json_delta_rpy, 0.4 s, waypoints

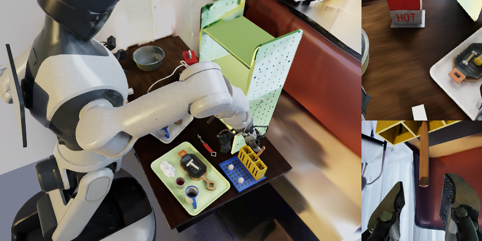R 530 -315 171, 43 -27 -86, 49 87 -2, 39. L 255 349 217, 92 -27 -27, -29 -96 -3, 121. Camera -40 -735 1077, 31 57 -76, 88 -47 0

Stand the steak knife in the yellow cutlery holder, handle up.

{"right": {"position": {"x": -5.0, "y": 2.1, "z": 7.6}, "grip": 0.33}}
